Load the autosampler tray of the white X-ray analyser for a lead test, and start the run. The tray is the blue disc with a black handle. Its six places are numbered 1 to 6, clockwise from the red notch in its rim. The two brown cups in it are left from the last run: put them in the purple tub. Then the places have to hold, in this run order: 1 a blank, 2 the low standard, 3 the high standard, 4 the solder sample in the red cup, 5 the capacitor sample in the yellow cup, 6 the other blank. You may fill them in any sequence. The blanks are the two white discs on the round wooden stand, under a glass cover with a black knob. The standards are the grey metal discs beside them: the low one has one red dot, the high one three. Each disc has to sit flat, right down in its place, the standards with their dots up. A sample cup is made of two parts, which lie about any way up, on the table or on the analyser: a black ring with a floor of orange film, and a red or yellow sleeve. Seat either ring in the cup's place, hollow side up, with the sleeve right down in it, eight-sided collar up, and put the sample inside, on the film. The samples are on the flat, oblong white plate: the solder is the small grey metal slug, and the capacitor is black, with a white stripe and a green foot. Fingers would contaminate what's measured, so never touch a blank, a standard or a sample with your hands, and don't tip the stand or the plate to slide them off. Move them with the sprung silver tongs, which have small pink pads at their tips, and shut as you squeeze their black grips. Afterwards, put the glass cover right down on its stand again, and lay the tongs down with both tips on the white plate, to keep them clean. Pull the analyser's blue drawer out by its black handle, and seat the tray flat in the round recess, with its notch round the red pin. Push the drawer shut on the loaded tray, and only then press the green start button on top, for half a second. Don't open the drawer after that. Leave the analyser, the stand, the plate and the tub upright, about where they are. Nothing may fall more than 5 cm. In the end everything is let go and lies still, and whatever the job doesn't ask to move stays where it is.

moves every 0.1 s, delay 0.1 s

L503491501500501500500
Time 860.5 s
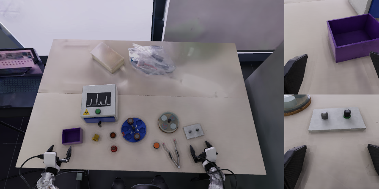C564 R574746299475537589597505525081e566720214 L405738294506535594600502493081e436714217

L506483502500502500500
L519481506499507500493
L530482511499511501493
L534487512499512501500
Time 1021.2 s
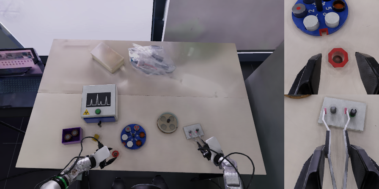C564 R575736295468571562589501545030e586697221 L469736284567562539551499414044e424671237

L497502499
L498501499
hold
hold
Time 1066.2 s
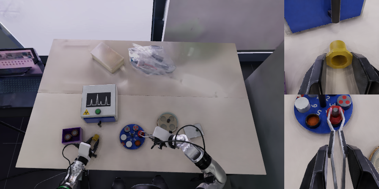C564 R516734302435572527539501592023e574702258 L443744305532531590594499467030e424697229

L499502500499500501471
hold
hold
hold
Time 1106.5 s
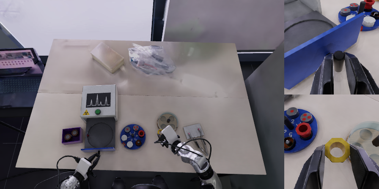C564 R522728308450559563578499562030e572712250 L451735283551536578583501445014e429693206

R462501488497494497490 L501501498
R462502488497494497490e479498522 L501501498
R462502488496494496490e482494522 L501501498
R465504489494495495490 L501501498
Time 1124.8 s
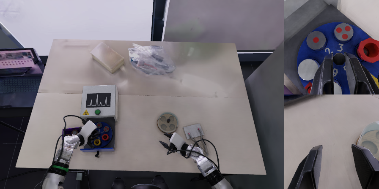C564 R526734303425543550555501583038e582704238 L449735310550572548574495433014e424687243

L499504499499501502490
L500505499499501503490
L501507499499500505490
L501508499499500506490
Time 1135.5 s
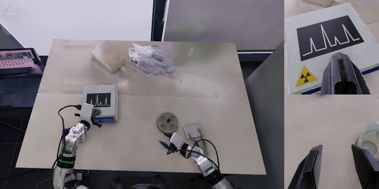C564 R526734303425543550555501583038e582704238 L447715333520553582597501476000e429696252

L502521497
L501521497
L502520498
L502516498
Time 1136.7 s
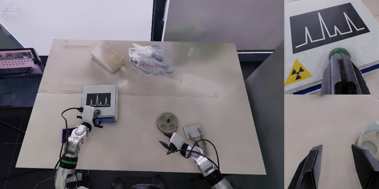C564 R526734303425543550555501583038e582704238 L447722333520554582597500476000e429698251

L498481481499500499517
L497482479500500499540
L499481484502501498534
L499484488502501499521
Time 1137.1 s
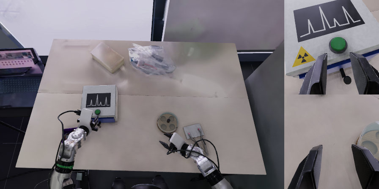C564 R526734303425543550555501583038e582704238 L445719326520558579597500476037e427696248

L499486491503500499505
L500489492e499502493
L500490493
L499489494
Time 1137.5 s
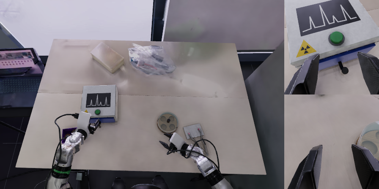C564 R526734303425543550555501583038e582704238 L445717322520557580597499476049e426695244

L498491494
L499491494
L499492497
L500493499
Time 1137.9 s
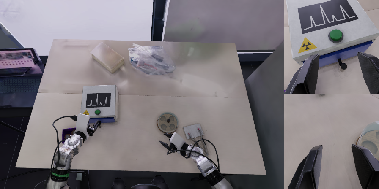C564 R526734303425543550555501583038e582704238 L444715320520556580597499476049e425696242

L500495501
L500495501
L499496501
L499496500
L500496501
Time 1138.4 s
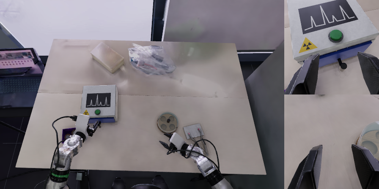C564 R526734303425543550555501583038e582704238 L444715320520556580597500476049e425695242

L501497500
hold
hold
hold
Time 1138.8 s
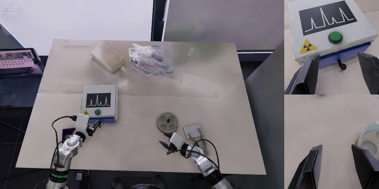C564 R526734303425543550555501583038e582704238 L444714320520555581597499476049e425695241

hold
hold
hold
hold
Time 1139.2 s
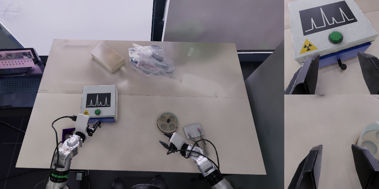C564 R526734303425543550555501583038e582704238 L444714320520555581597499476049e425695241

hold
hold
hold
hold
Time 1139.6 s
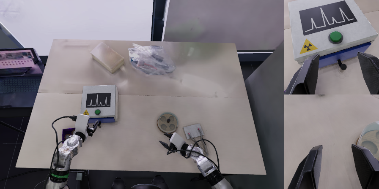C564 R526734303425543550555501583038e582704238 L444714320520555581597499476049e425695241

hold
hold
hold
hold
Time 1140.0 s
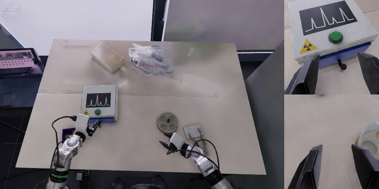C564 R526734303425543550555501583038e582704238 L444714320520555581597499476049e425695241

done
